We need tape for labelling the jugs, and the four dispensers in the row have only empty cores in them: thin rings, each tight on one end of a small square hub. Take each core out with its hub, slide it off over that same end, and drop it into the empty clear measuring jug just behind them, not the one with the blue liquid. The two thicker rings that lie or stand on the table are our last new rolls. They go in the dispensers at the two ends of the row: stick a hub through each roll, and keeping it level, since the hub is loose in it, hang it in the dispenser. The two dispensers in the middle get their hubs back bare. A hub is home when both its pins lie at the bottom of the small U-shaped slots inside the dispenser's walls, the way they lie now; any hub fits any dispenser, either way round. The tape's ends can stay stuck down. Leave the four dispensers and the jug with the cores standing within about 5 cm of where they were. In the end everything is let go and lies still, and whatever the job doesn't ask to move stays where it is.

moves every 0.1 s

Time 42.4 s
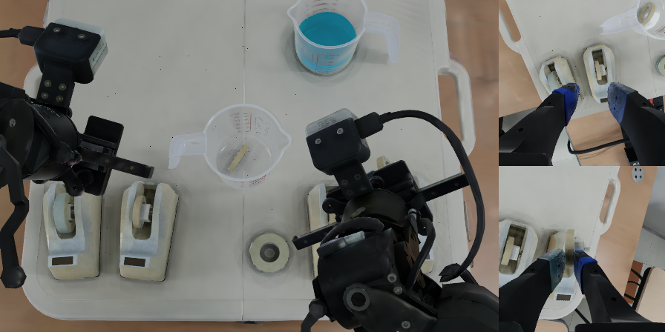C573 R526648292523575562584452526007e559606231 L459635296512596525595496469025e426598238

R483499501506489485494 L520489510496510497500e503482524
R482497502506489485494e480511496 L517489511496509499500
R483497502506490485494e478513492 L517489511496509499500
R482501499505491486494 L522488510496510497500
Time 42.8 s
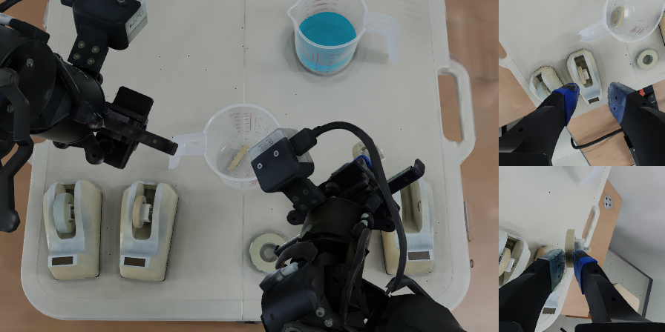C573 R521645295529563573569434530007e553609231 L466631299517597518591492459025e428593246

R483501499504490485494 L520488510496509498505
R483499500505490484494 L520488511496510498505
R483498501506490484494e483508492 L526489510496510498500
R483497502506489485494e482509488 L531489510496509499500
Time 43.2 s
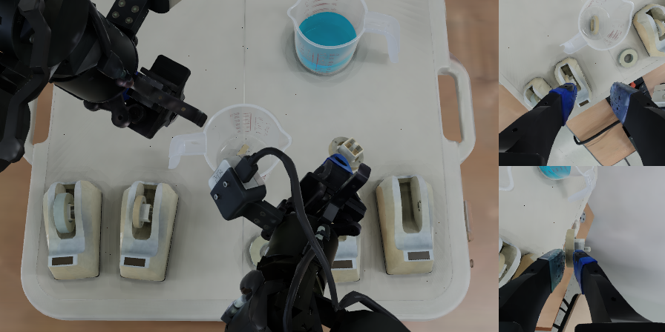C573 R514644295531547582544416532007e546612231 L476626303524597508583484446030e434586255

R483501499505490486494 L541494507497508499500
R483501500505490485494 L547498505498506499500
R482498502505490485494 L553504501499503500500e536491515
R482497502506490485494e486505490 L554507500e537490512
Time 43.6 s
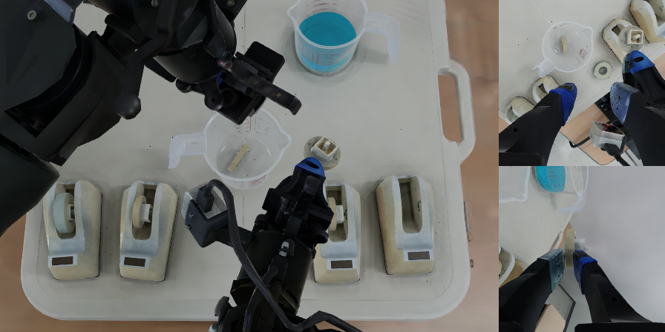C573 R509645295529537588523408531007e542613229 L493625304526597504579481442030e445582261

R483496503507490485494e486506487 L542516497
R485503498503491487494 L531523495
R489503499502493490494 L515521495
R491500500502495494494 L504518494
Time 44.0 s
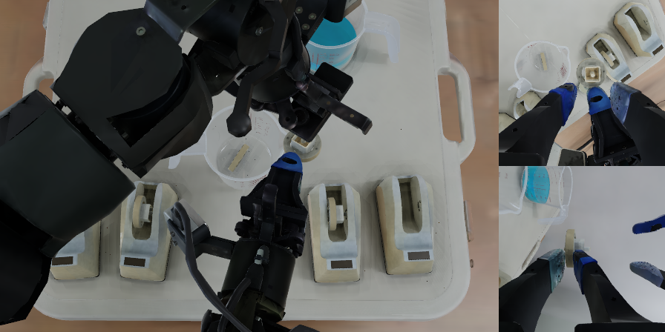C573 R504643296524524594501403525007e538614227 L506632303525597504579482441030e455583262

R494500500501497497494e495503492 L501510498
R496499500e496503492 L501505499
R499502499 L501502499
R499502499 L502502499
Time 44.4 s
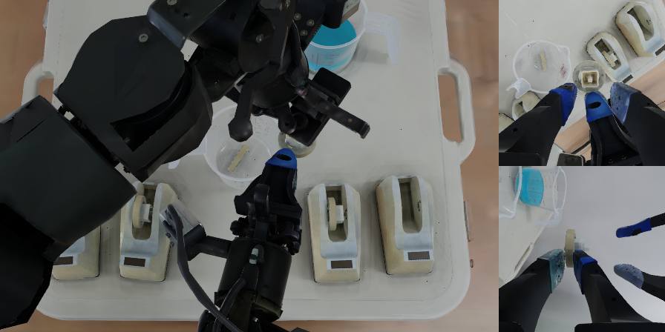C573 R503642297523521595498403522007e537615225 L506633303525597504579482441030e455584262

L502502499
R498501500 L502501499
hold
hold
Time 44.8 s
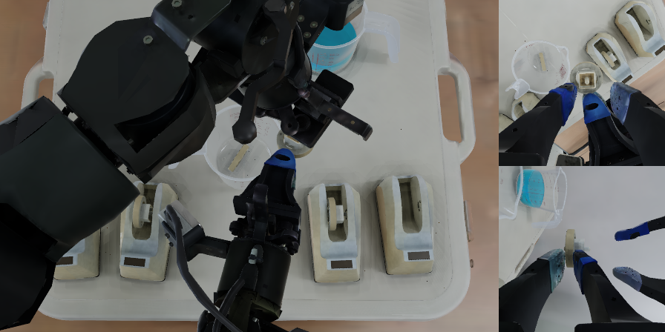C573 R503642297522522595498403523007e537615225 L506633302525597504579482441030e455584262

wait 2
L497505499501498500500
L493510498502496501500
L495514496
L497514497
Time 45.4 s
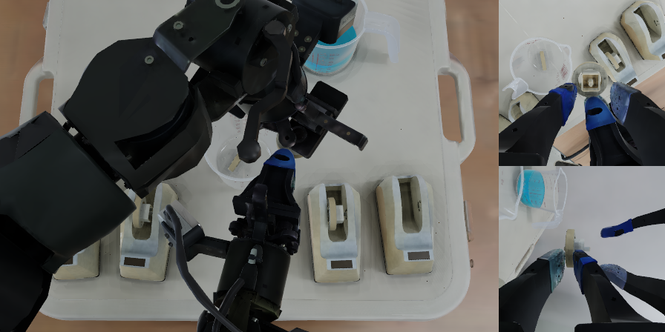C573 R503642297522522595498403523007e537615225 L505637302524597506581484443030e454586261

Re497502494 L499511497
Re497502493 L499510497
R501501499 L499505499
L499502500
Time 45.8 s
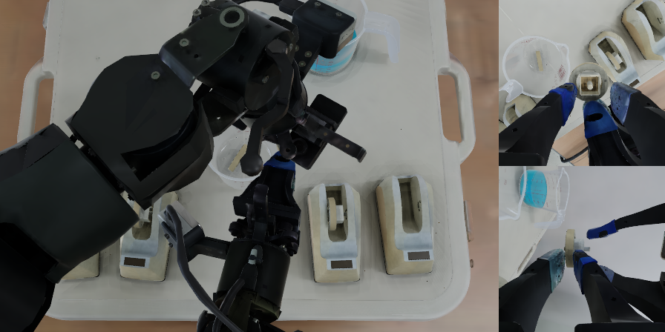C573 R503643296522523595499403524007e537615224 L506641300524597506581484443030e454588260

L499500501500500500470
L499500501500500500470
L499500500500500500484
L498500501500499500484
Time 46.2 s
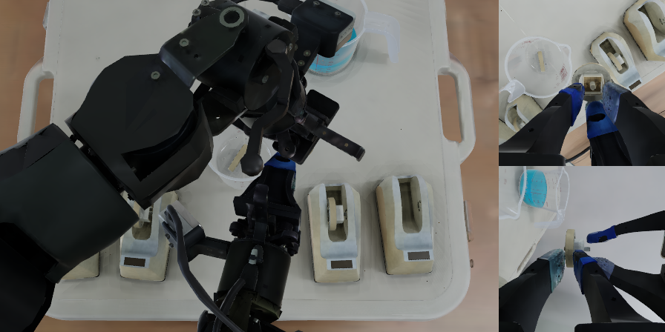C573 R503643296522523595499403524007e537615224 L505641301524597507581484443017e454588260

L499499500500500500484
R500502499 L500497500
R500504499 L500495501
R500506499 L499494502
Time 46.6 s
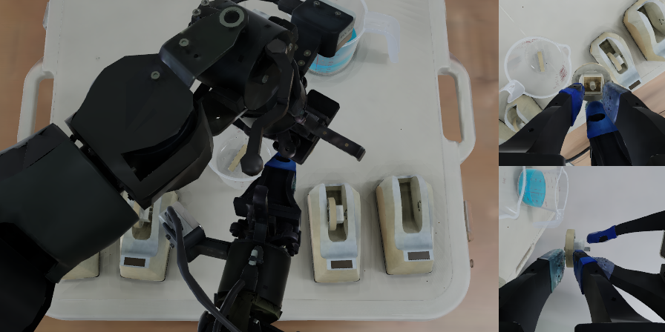C573 R503643296522521595498403522007e536615223 L505641301524597507581484443017e454588260

R500507498 L499493502
R500507498 L499494501
R501509498 L499494501
R501508498 L500495500
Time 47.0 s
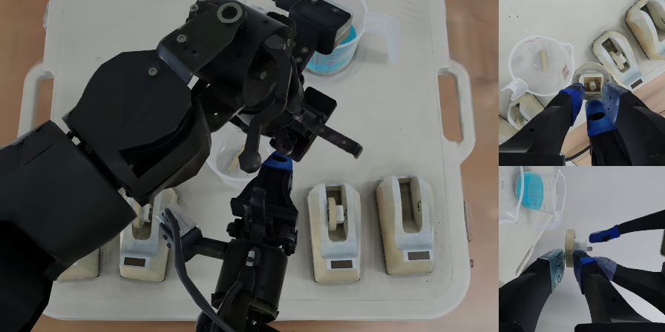C573 R502643296522520595499402521007e536615223 L505640301523597507581485443017e454587260

R501507498 L501495500
R501503498 L501497500
R501502499 L501498500
R501502499 L501498500
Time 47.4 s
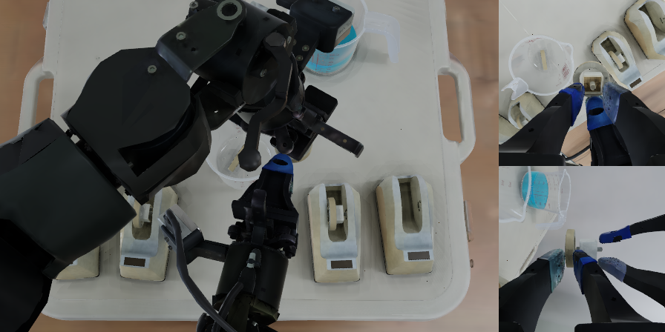C573 R502644296522522595499403522007e536616223 L505639301523597506581485443017e454587260

L500498500
hold
hold
hold
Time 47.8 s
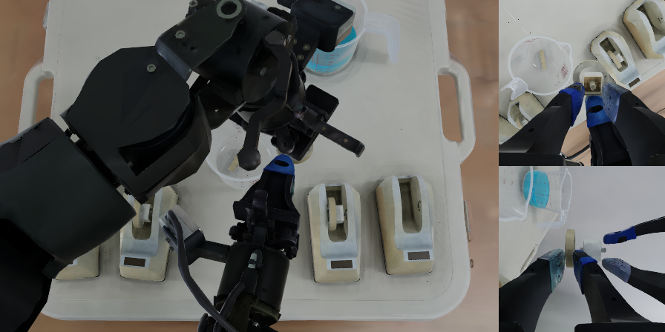C573 R503645296522522595499403523007e536616223 L505639301523597506581484443017e453587260

hold
R497501502498502504494 L495490505503500497490
R495502504496503507494 L491480509505501494490
R492502506494504512494 L484466516509502491490
R490503507492505515494 L481457519512502489490
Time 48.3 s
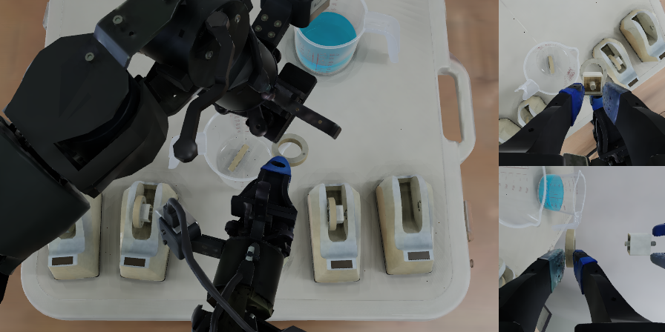C573 R501648296523533592511406531007e533616223 L500629305533594513578481441017e445585260

R489501509492506515494 L478455517514502488490
R488499510492506516494 L478458512514503488490
R489499509492506516494 L476466499513503488490
R490499508492507515494 L475474488513502487490
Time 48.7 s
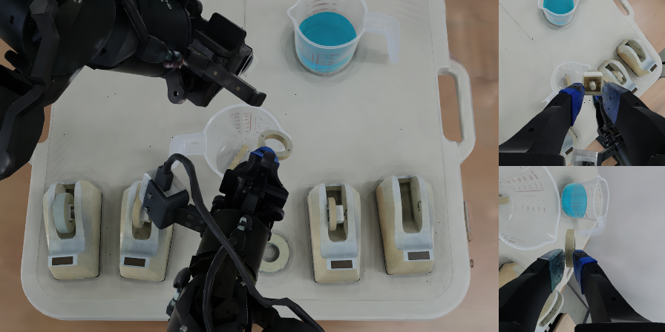C573 R497649299522549584533415541007e529615225 L491613308550582529573479435017e430584253

R490499508492506516494e495495514 L472487472512503488490
R490500508492506516494e498495516 L471493462512503488490
R492497509494506514494 L470497457512503489490e460508437
R493498507493507514494 L470498455512503489490e464496432
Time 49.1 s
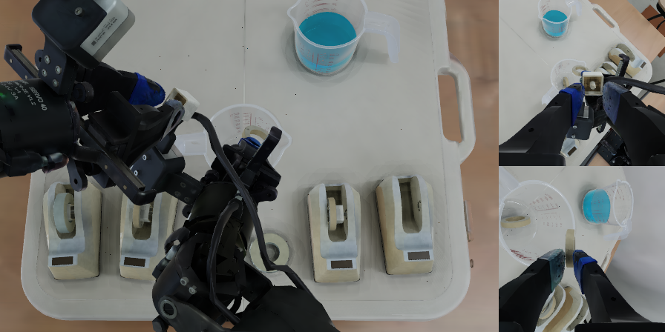C573 R493650301516563576554430547007e527613230 L479608295565564541566479428017e413584233

R492499506492507516494 L471498455511503489490
R493500506492506516494e501495514 L469499455510503490490
R494500506492506515494e504494516 L472501457509503491490
R496498509493506513494 L474504457506503493490
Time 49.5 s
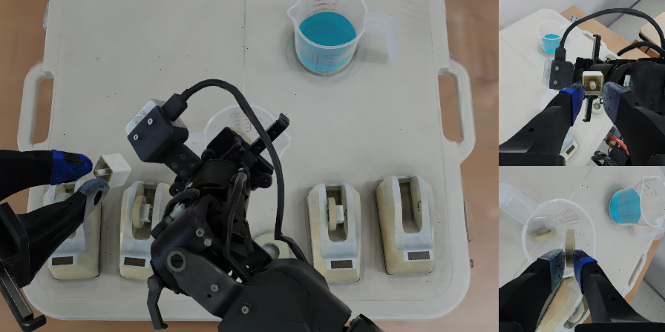C573 R489651302506575565572451550007e526612234 L468603280576542550560483422017e402562213

R496499508493506513494 L481506466502503496490
R495501506493506513494 L485509476499501498490
R494499504495504510494e505495512 L494504490
R497499503497502506494e508494513 L497504496
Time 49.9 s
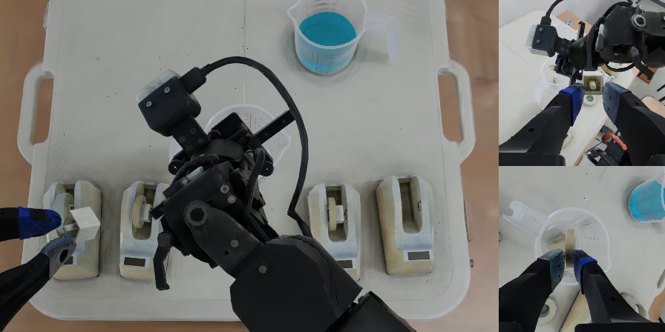C573 R486652303497582558582469548007e526610236 L464605272578539549558482421017e404547214

R502498504
R503499503
hold
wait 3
R504510500
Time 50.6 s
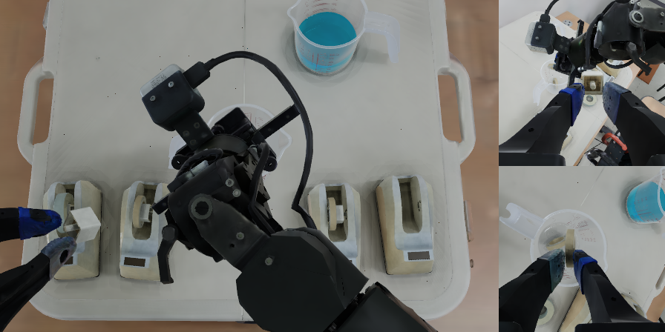C573 R487651305497581558582469548007e528610238 L464605272578538549558482421017e404547214

R508522499
R508518497499501499520
R505509496498501499520
R500501499499500500514e503499503
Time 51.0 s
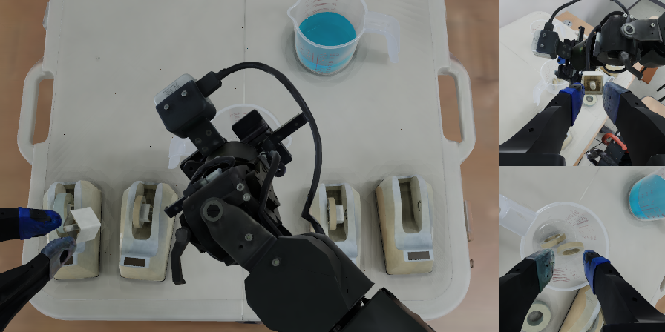C573 R489656305498581558582468547024e529610237 L464605272578538549558482421017e404547214

hold
hold
R502500500
hold
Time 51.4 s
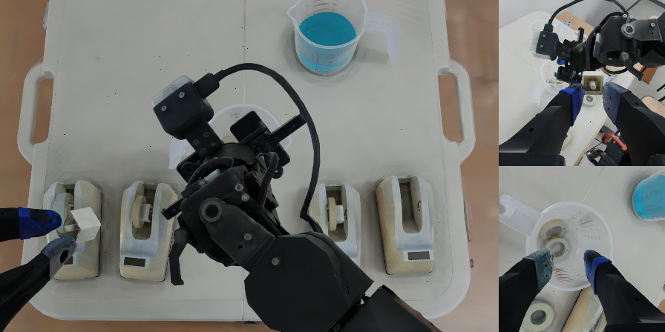C573 R489657304497582558582469548025e529610238 L464605272578538549558482421017e404547214

R500486500
R500472500
R500467494499493502500
R502472486496486503500
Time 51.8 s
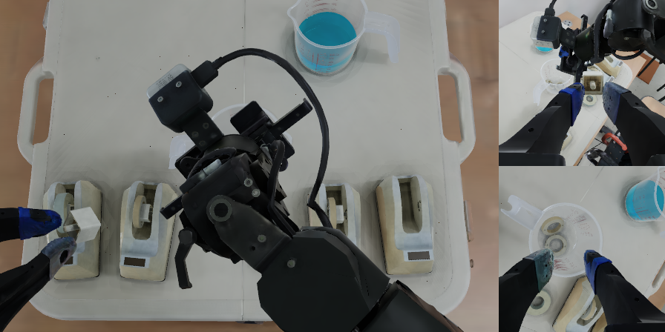C573 R489647302493583555579471554025e533610238 L464605272579538549558482421017e404547214

R507490481494484503500e531497502
R507503480494483503500e531497499
R509510479494482501500
R506511477493481502500
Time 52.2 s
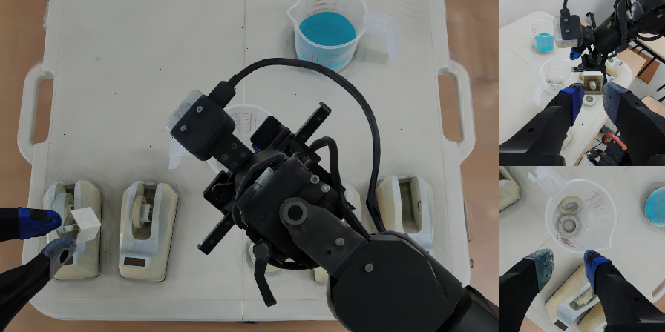C573 R492648294478588543564480574025e544609237 L464605272579538549558482421017e404547214

R506513476492481502500
R507513477493482502500
R507514477493482503500
R507516476492482503500
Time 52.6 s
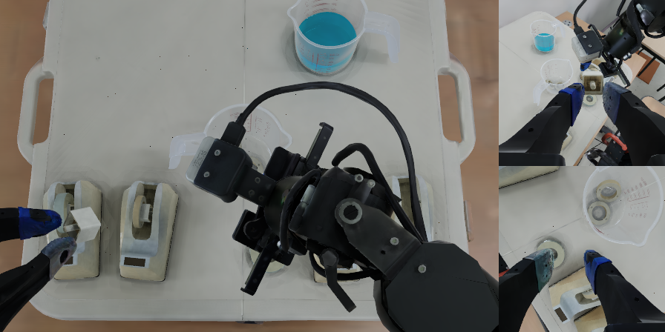C573 R495653285465590526543491590025e551608235 L464605272579538549558482421017e404547214

R507524476492483502511
R507533476492483501511
R506539482494489500521
R505540490496494500516
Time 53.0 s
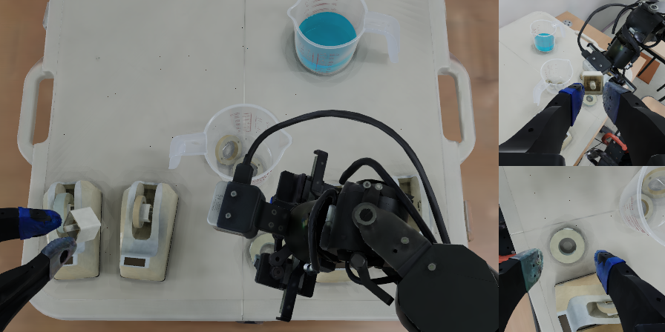C573 R498666278459590512525499597047e554607234 L464605272579538549558482421017e404547214

R502531493497497500514e498497507
R499519495498499500507e499496509
R500507501
R500502502
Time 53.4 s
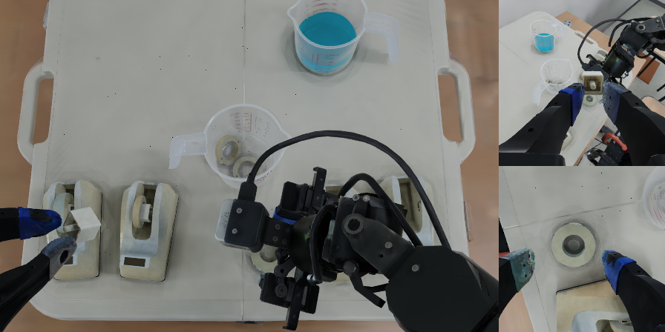C573 R498673276459591508523501597057e553607236 L464605272579538549558482421017e404547214

hold
hold
hold
hold
hold
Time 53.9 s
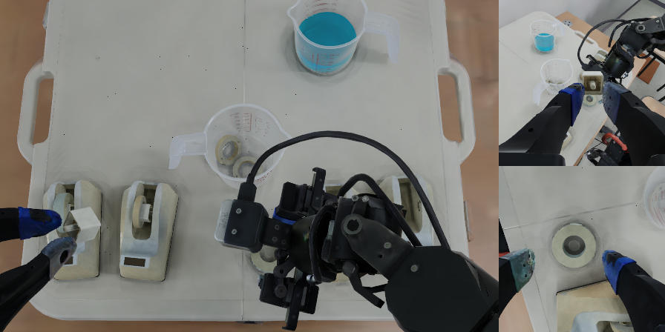C573 R498673276459591508523501597057e553607236 L464605272579538549558482421017e404547214

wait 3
R501507501
R502515501
R503517500
R502515499
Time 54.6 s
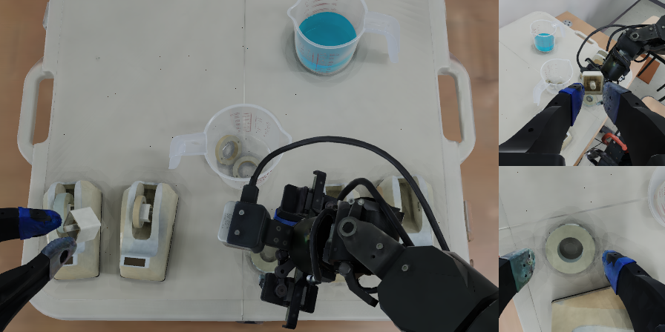C573 R498678276459591509524501597057e551607237 L464605272579538549558482421017e404547214

R501511500
R501509499e498497506
R501505500e500496506
R502502501
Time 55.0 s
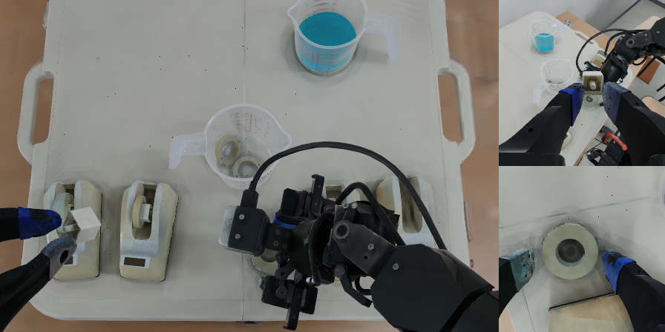C573 R499681276459591508523501597057e550607238 L464605272579538549558482421017e404547214

R501501501500500499460
R500500499500500500460
R500500499500500500460
R501500499500500500460
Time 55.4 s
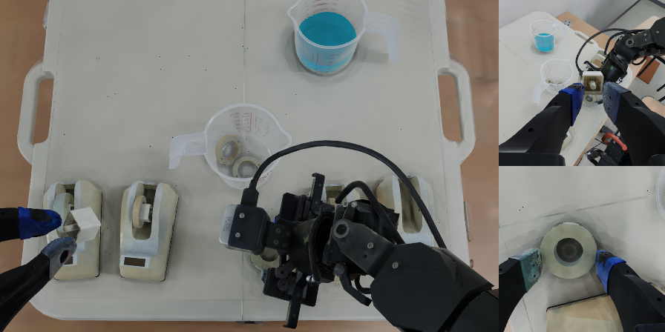C573 R499681277459591509523501597044e550607238 L464605272579538549558482421017e404547214

R500500499500500500460
hold
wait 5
R500492500 L503499498502502498490
R500485500 L506498497504504496490
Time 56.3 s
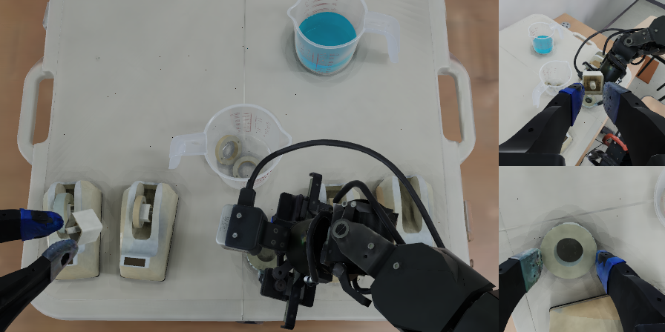C573 R498679276459591508522501597044e552606238 L465605271580536547556483419017e404548214

R501466501501501506490 L510497495505506492490
R501451502501501512490 L512496494507508489490
R505447499502501515490 L513496494507508489490
R508448494502501516490 L513497495507507489490
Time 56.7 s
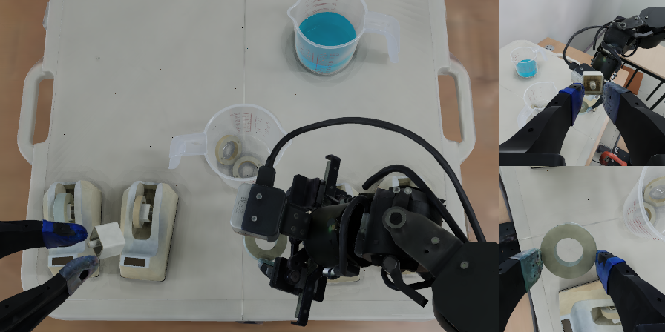C573 R497663277446583511525503597044e561603235 L469603268588523541545485412017e402555213

R512455488501501517490e537478485 L514496494508508489490
R513460486501500518490e535475484 L513496494508508489490
R515465485501500517490 L513495496508508488490
R515465485501501517490 L513494496508508488490
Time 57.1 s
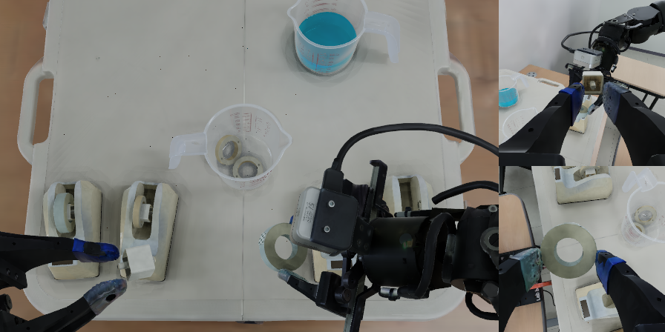C573 R502643272424564514524508597044e575593227 L476601264596502528528489405017e402569213

R515467483501501517490 L513493497509507489490
R515467483501501517490 L513494497509507489490
R515467483500501517490 L513494496509508488490
R515467483500501517490e516471486 L513494496509508488490
